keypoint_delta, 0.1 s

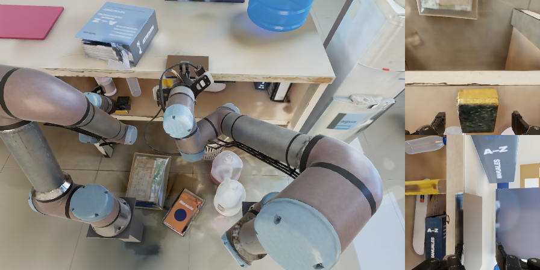R -47 571 623, 3 31 95, 1 -95 31, 45. L -410 916 735, 2 81 58, -100 0 3, 87. Camera 1362, 2 85 53, 100 -2 0

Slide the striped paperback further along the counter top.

R500498524501505498500496501 L500500500495500500504500500
